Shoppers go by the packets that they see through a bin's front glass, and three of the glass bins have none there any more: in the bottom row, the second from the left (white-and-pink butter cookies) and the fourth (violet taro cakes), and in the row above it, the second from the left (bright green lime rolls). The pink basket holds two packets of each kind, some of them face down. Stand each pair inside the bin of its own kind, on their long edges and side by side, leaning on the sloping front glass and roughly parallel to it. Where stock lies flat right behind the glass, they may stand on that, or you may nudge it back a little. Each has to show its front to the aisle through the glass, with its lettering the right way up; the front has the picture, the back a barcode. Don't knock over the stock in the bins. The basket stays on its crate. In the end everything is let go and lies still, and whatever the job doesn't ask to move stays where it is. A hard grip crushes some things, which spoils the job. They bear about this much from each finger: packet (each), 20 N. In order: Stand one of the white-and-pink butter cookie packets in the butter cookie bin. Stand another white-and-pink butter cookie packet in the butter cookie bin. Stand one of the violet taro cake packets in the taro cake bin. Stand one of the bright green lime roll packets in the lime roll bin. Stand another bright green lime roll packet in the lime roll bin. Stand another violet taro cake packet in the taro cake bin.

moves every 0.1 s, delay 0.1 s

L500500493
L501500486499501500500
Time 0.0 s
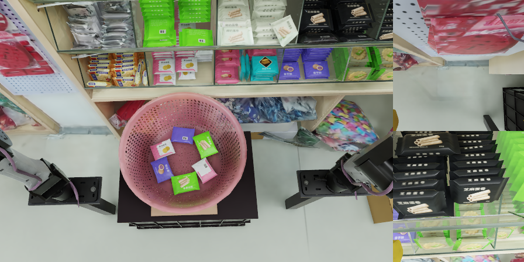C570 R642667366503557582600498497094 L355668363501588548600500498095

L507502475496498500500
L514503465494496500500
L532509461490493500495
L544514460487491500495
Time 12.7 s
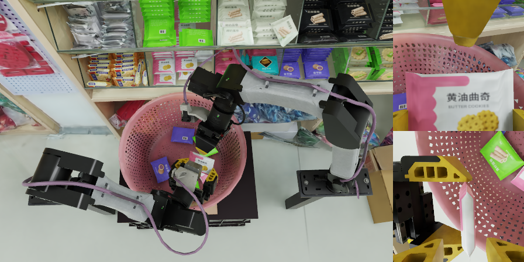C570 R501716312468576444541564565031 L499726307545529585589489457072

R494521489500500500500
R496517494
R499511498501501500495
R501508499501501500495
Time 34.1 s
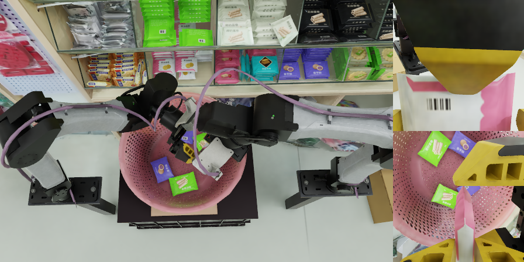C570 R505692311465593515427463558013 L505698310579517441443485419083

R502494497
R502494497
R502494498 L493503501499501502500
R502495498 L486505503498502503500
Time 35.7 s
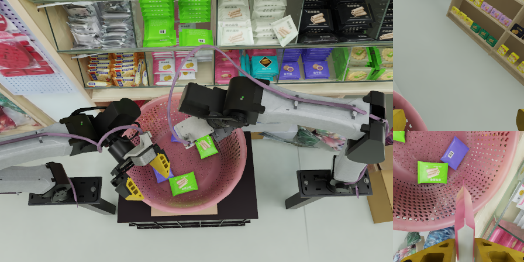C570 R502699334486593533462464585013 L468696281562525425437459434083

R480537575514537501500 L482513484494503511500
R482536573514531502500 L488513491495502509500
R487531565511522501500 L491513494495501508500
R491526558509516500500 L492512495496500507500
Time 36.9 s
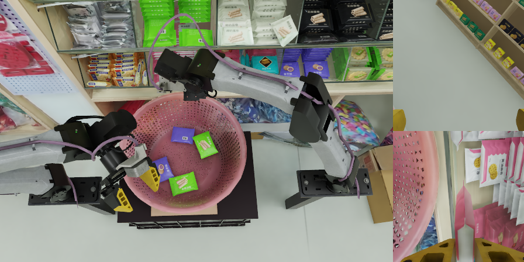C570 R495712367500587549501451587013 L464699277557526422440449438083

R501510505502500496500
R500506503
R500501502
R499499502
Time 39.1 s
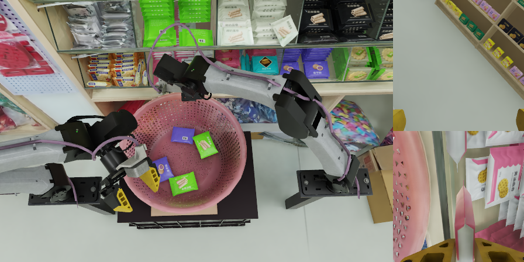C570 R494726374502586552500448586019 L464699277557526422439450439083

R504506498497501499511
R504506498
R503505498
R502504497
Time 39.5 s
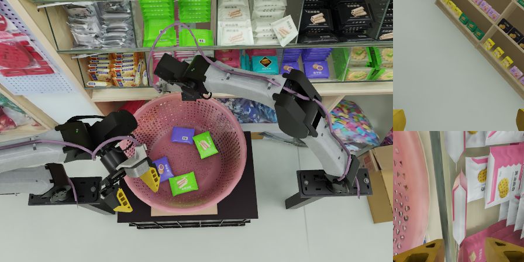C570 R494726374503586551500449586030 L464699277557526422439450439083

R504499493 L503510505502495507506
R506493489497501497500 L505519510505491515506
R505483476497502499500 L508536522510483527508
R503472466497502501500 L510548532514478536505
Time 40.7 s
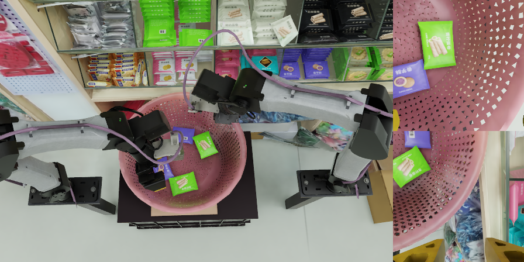C570 R518706341488593534511467594030 L470734306527594479522473406093

R508483489499502511500 L488552532523489518500
R501489496500502508500 L487550520517493512500
R497490499501501507500 L484540511511496508500
R497490500502501506500 L478534505507497508500
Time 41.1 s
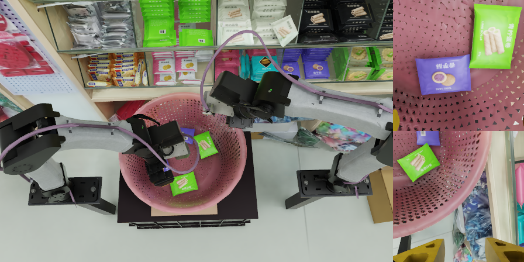C570 R521704339484593533514469594030 L468749311513599495531491405093

R497490500502501506500 L482521504506497506500
R497489501502501506500 L487513504505498504500
R498489500502500505500 L489508504505498504500
R498491500501500504500 L488508504504498504500
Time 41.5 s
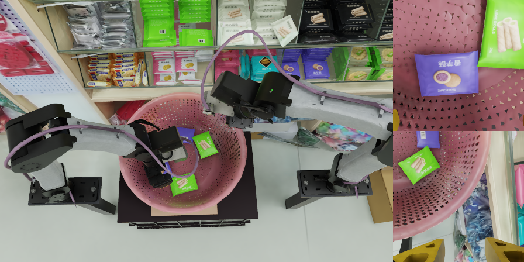C570 R521702339482592534516469594030 L467752311512599496532492405093

R499496500 L486508503504498505500
L486508503504498505500
L487507502503499505500
L492504502502499503500
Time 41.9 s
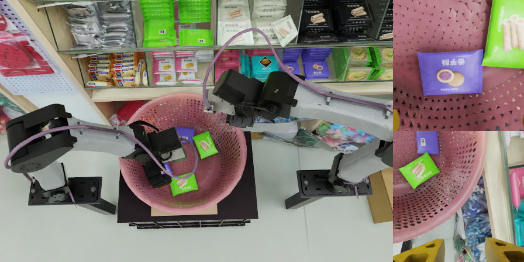C570 R520701339479592534516469594030 L464753312510599499533495406093

L495502501
L497501500
hold
hold
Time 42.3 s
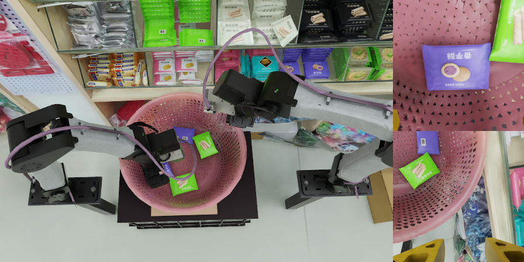C570 R520701339479592534516469594030 L463754312508600500534497406093

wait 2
L500504500498500503500
L498508500497500506500
L500518501496500511500
L504524504495499513500
L507528504495499513500
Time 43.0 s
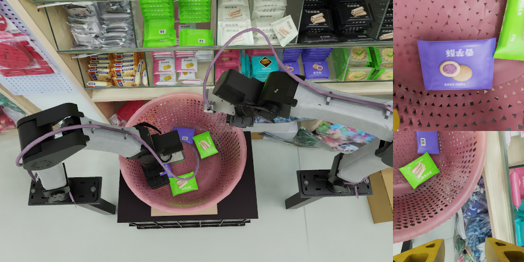C570 R520701339480592534516469594030 L463760312499600497534497406093

L505530503496500512500
L501525501496500510500
L499521500497500508500
L498514500498500505500
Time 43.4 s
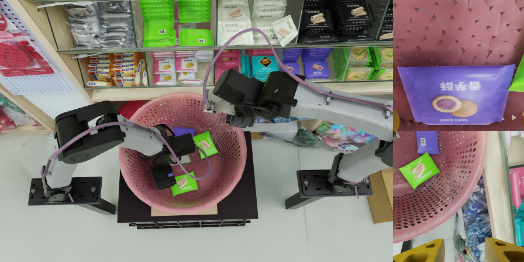C570 R520701339480592534516469594030 L464770312488599493534498406093

L499509500498500504500
L500505501
L502504501
L501503501
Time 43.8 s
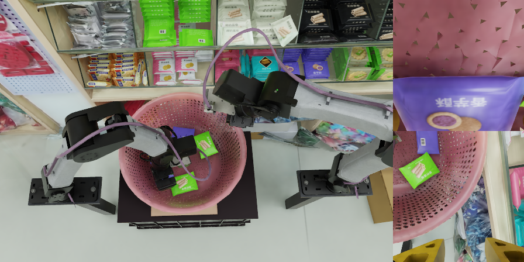C570 R520701339480592534516469594030 L463772312485599492534498406093

L501503501
L501503501499500501495
L501503501499500501495
L501503501499500501494
L501502502500500501494
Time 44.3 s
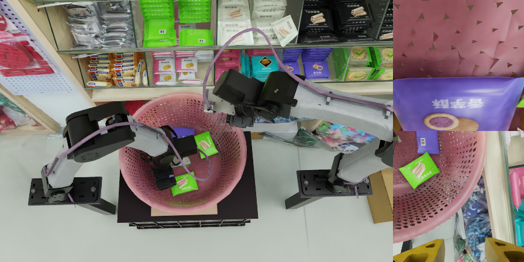C570 R520701339480592534516469594030 L463772312484598491534497406088

L500502502500500500494
L500502503501500500494
L500502504502500500494
L500502504502500500494
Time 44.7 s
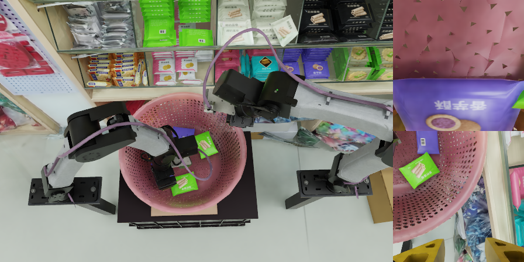C570 R520701339480592534516469594030 L464772311484598489534495406079

L499502504502500500494
L499501504502500500495
L499501504
L499501504
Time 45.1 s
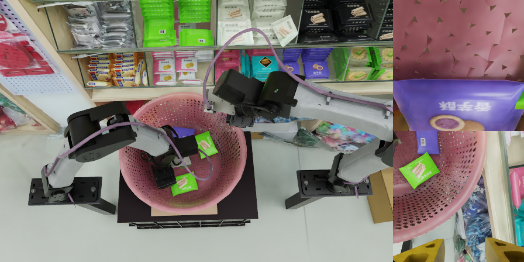C570 R520701339480592534516469594030 L464772311485598489534495406076

L499501504
L499501504502500500507
L499501504
L499501503
L498501503
L498501503
L498501503
L497501503
L497501503
L497501503
L497501503
L498501503
L497501502
L497501502
L497501503501500501514
L497501503501500501507
L498501501
L499501498
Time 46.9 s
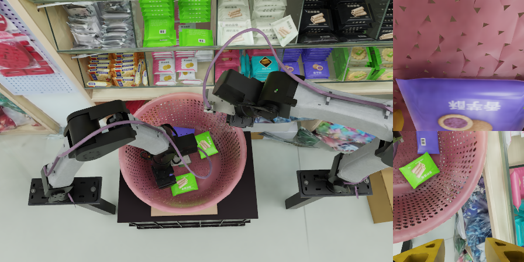C570 R520701339480592534516469594030 L463772312484598490535496406084

L499501498
L499501498
L499501498
L499502499503500502500
L499503501506500503500
L499504500507501503500
L499505500508501503500
L498505500506501503500
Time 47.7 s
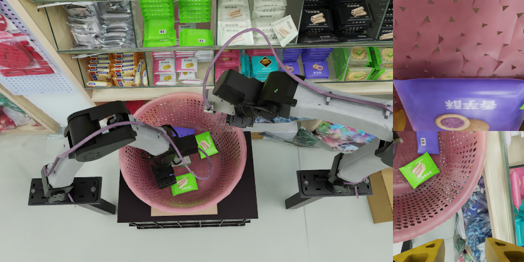C570 R520701339480592534516469594030 L463772312483598492534499406083

L498506500505500502500
L498506500504500502495
L498506500504500502495
L498506501504500502494
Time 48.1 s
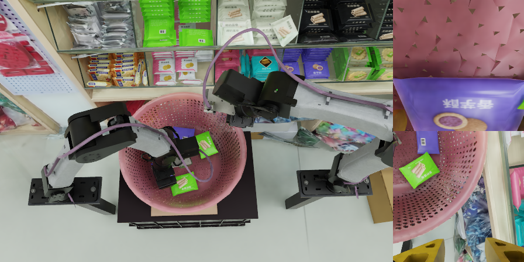C570 R520701339480592534516469594030 L464772312482598494533500406079

L498506501504500501494
L497506501503500501495
L497506502503499502500
L497506501503499502500
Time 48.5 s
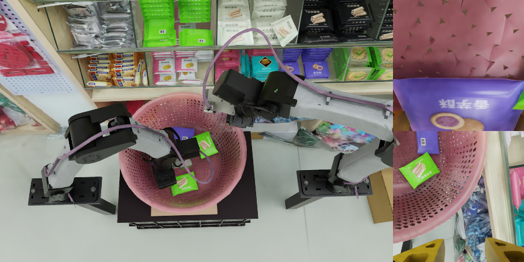C570 R520701339480592534516469594030 L464772312482598494533500406076

L497506502503499501500
L497506502503499501500
L497506502503499501500
L497506501503500501500
L497506502503499502500
L497506502503499502500
L497506502503499501500
L497506502503499501500
L497506501503500501500
L497506502503499501500
L497506502503499501500
L497506502503499501500
L497506502503499501500
L497506502503499501500
R495491502502504506500 L495499501500499500500
R490483505504509513500 L493492500496498498500
R484465506506515526500 L493478500496497500500
R480446507508520537500 L495464501497497501500
R479424505509523548500 L510445504499493499500
R477411504509524555500 L527429505501488495500
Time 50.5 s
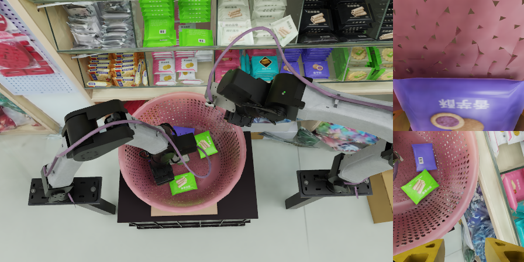C570 R517693339465584541537472589030 L461768315481598495536503407076

R480409502505523558500 L545421513506477485500
R482410502502522560500 L548420517510468478500
R487419500500518555500 L539422516509461473500
R491424498499514550500 L535423515508457470500
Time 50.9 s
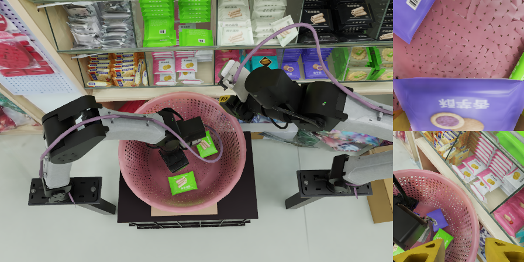C570 R513672338438558553562495578030 L477748323500600507558505419076

R495439498499510539500 L536423515506456465500
R498451499499507530500 L538422516504456461500
R499465500500505521500 L538420516501457457500
R500473500501503515500 L535419516499458454500
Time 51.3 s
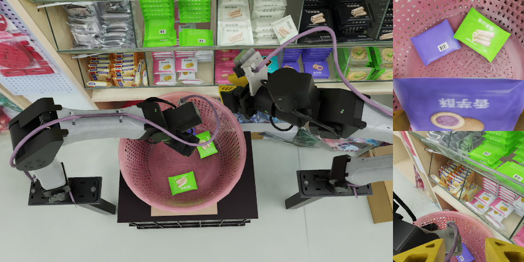C570 R512662338429542556566514573030 L486728330526594523586488450076

R500477500502502511500 L533418515495460452500
R501478499502502510500 L531417513493462450500
R501478499502502510500 L529415513490465448500
R501478499502502510500 L527413512489468447500
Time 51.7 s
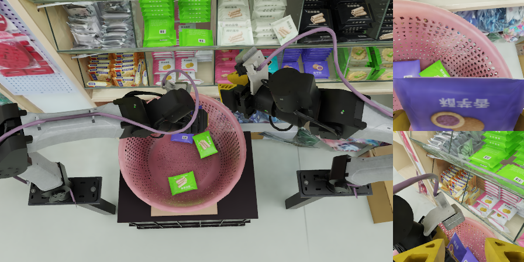C570 R512661338428540557567516573030 L494708338551576540586450486076

R501481500502501508500 L524410511486471444500
R501487501502501505500 L522407510485474442500
R500494501 L519405507483478441500
L516403506483481440500
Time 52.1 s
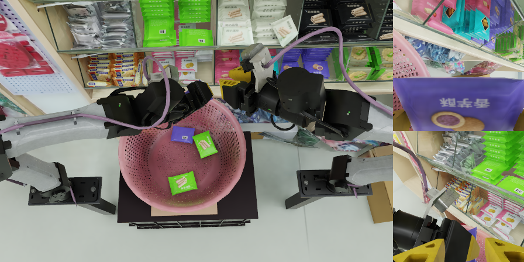C570 R512656338426534558566520572030 L501688344567552553552416515076

L512409503484487444500
L508415500486491448500
L504431496490496460500
L501444493493500470500
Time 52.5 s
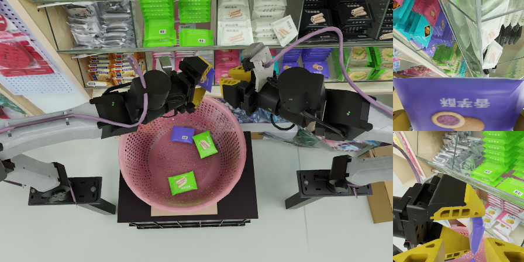C570 R512656338426533559566520572030 L504671348574527561508406532076

L499457490497503479500
L498463488499504485500
L498467487500505488500
L498469486501506490500
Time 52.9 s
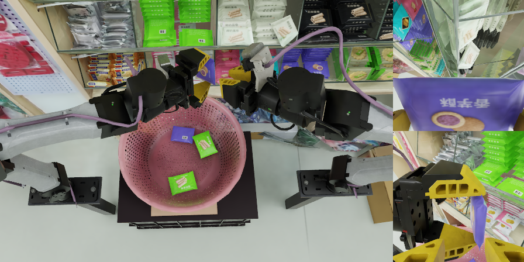C570 R512656338426533559566520572030 L504667349575522563498406535076

L498470486501507490500
L498470485501507491500
L499473486501506492500
L501483489501505494500
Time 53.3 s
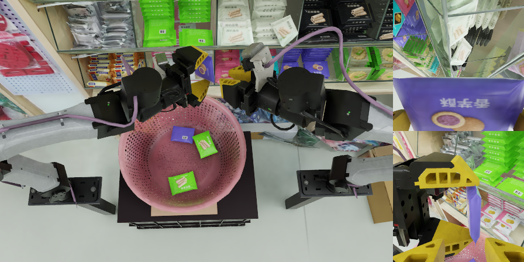C570 R512656338426533559566520572030 L503661348577516562492406534076

L503494493500504498500
L504502497
L503504498
L501504499
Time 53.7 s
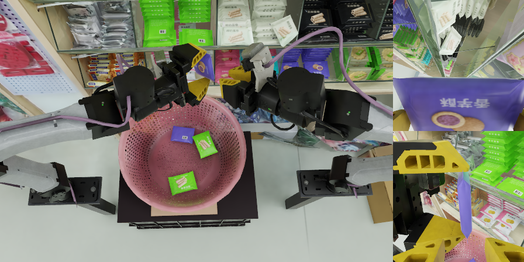C570 R512656338426533559566520572030 L503659347579514560491406534076

L501503500
L501503500
L501503500
L501503500
L501503500
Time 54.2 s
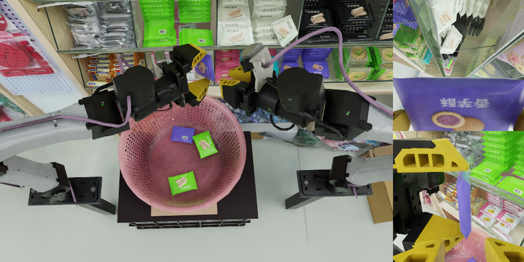C570 R512656338426534559567520572030 L503659346579514559491406534076

L501502501
hold
hold
hold
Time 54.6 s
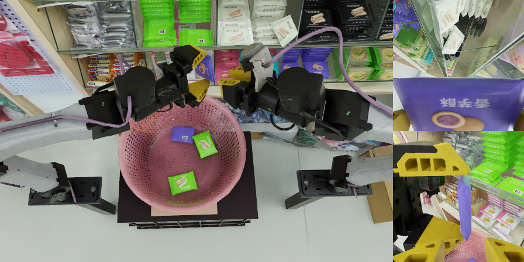C570 R512656338426534559566520572030 L504660346579515559492407535076

hold
L500498500
L500497500
R495499502500499501500 L500497500
R491499505501498502500 L500498500
R484503512501499502500 L500497500
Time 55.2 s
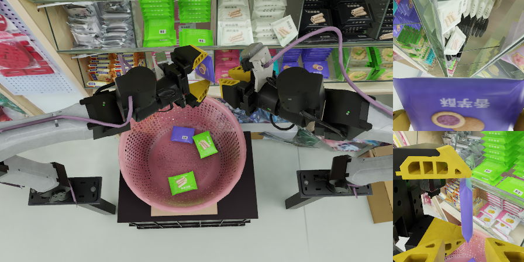C570 R512656338426534558566520572030 L504660346579516559492407535076

R480504518502499503500 L500498500
R480506522502500502500 L500498500
R481505522
R486501516502500502500
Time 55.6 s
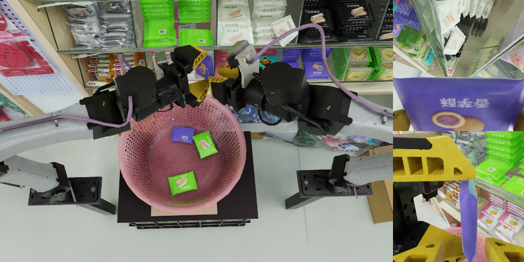C570 R506661342427536558566519572030 L504660346579515559492407535076

R489497512502500503500
R494493507502500503495
R497491506502501504495
R499492505502501503494
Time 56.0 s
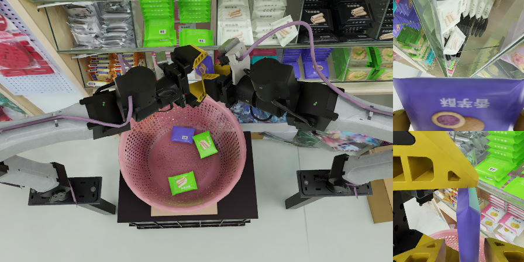C570 R503663345427536557566519573026 L504660346579515559492407535076

R500493505502501503494
R500494504502501503494
R500494504502501503494
R500496504501501502494
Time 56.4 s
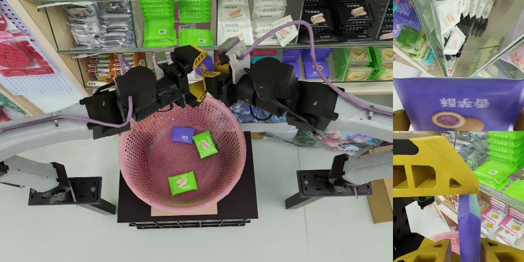C570 R503662345426535558566519573019 L504660346579515559492407535076

R500497502501500501494
R499498501501500501494
R499499500500500501495
hold
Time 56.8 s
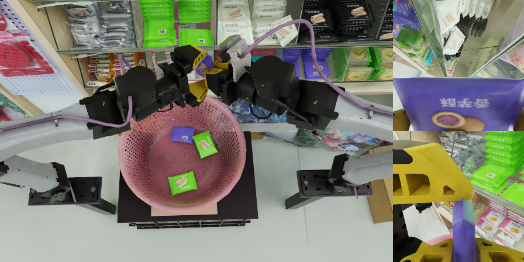C570 R503661346427534559567519572013 L504660346579515559492407535076

hold
R499499500500500501507
hold
L500500500500500500519
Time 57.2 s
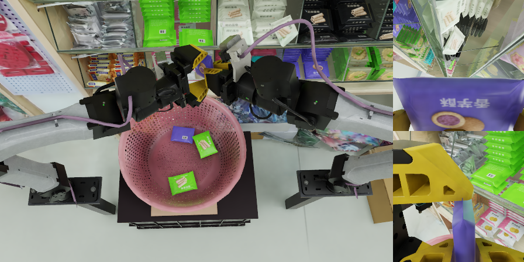C570 R503661346427534559567519572013 L504660346579515559492407535076

L500499500500500500519
L500500500500500500512
R501504499
R502506499
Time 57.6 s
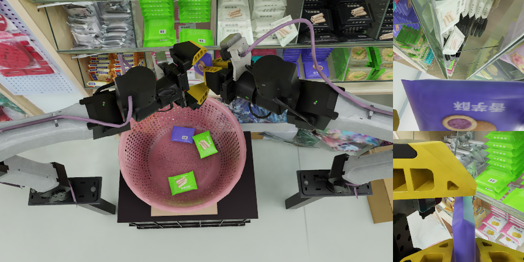C570 R502659346426531559566520572013 L504660346579515559492407535093

R502506499
R507507497499500495500 L494501497
R512508493500500493500 L489502493500500502500
R526513494504500487500 L481511484499502507500
R538516494508499482500 L473521477498503512500
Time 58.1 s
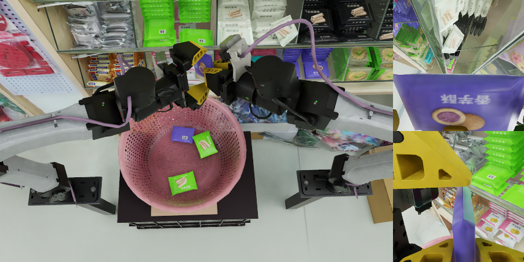C570 R504662346427535558567518573013 L503658345580514558491406534093

R552526502513499472500 L473546473497507522500
R559537511517499464500 L478566472496510530500
R565551519517499456500 L485588472494514538500
R567562519516497451500 L488601471492517543500
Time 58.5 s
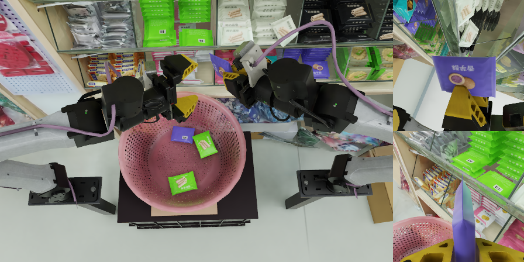C570 R517667347434543562567495574013 L497664338580526554506407535093

R568564514513493449500 L486605469490520544500
R569563509511489448500 L484608467488521545500
R570559504508486448500 L479606464486521544500
R569557501506485449500 L476601463485522543500
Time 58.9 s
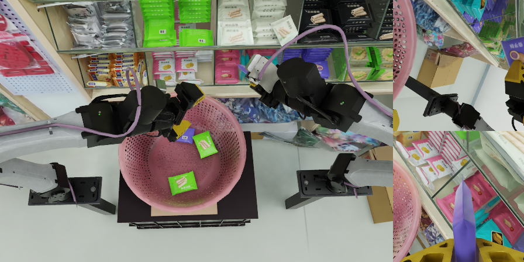C570 R540688355460562567550453573013 L496693329570563534550423538093

R569555500502485451500 L472595462483522540500
R570554501500486452500 L469588461482521538500
R565548506499489458500 L470581462481520535500
R558542510498491463500 L471576462481519532500
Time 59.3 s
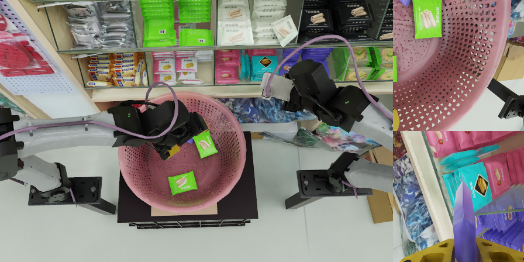C570 R560704358484574565518437576013 L491721319546588510581453535093

R545532516497494473500 L475573466483515527500
R533525522497496480500 L477571468485512522500
R520517520497497488500 L479564473489507517500
R511512516498498492500 L480559476492504513500
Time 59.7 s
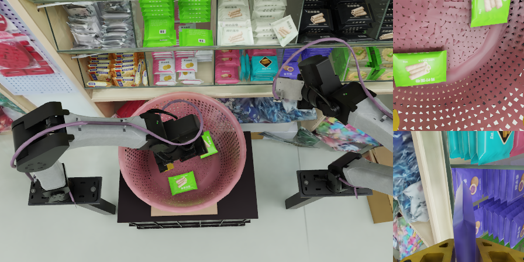C570 R573713364501578562503438578013 L489742311527596492593476529093

R504506508499498496500 L477547480494503511500
R501502503500498498500 L474538483495501510500
L476525489496500509500
R502499499 L478517492497499508500
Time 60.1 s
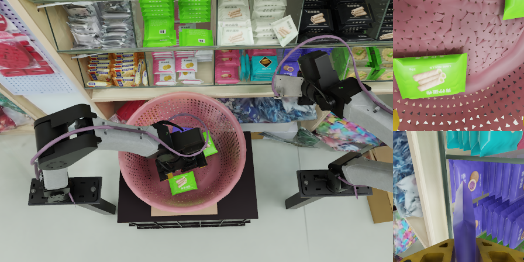C570 R574715366503578562501438578013 L487752307523597489594480526093

R502500498 L479513494497499508500
R502500498 L477513493497499509500
R502500498 L476513493497499509500
R501500498 L475514493496499510500
